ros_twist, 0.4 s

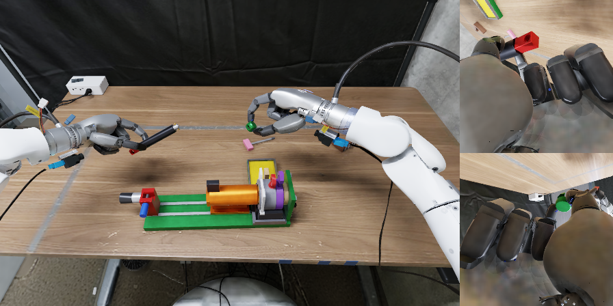R 534 -36 217, 1 67 -74, -91 -30 -28, 19, tips -54 -151 226, -53 -179 225, -27 -140 130, -8 -146 121, 9 -152 116. L 522 240 163, -15 -80 -59, 91 12 -40, 17, tips -57 158 216, -58 185 217, -28 152 127, -8 158 118, 9 162 111. Camera 64 4 642, 67 3 -74, 2 -100 -2

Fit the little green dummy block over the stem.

right_twist: {linear: {x: -0.001, y: 0.109, z: 0.080}, angular: {x: 0.36, y: -0.13, z: 0.32}}
right_gripper: {position: 0.011}
right_thumb: {thumb_x: 0.000, thumb_y: 0.000, thumb_z: 0.000}
right_index: {index_x: 0.000, index_y: 0.000, index_z: 0.000}
right_middle: {middle_x: 0.000, middle_y: 0.000, middle_z: 0.000}
right_ring: {ring_x: 0.000, ring_y: 0.000, ring_z: 0.000}
right_little: {little_x: 0.000, little_y: 0.000, little_z: 0.000}
left_twist: {linear: {x: -0.001, y: -0.159, z: 0.083}, angular: {x: -0.38, y: 0.10, z: -0.33}}
left_gripper: {position: 0.009}
left_thumb: {thumb_x: 0.000, thumb_y: 0.000, thumb_z: 0.000}
left_index: {index_x: 0.000, index_y: 0.000, index_z: 0.000}
left_middle: {middle_x: 0.000, middle_y: 0.000, middle_z: 0.000}
left_ring: {ring_x: 0.000, ring_y: 0.000, ring_z: 0.000}
left_little: {little_x: 0.000, little_y: 0.000, little_z: 0.000}
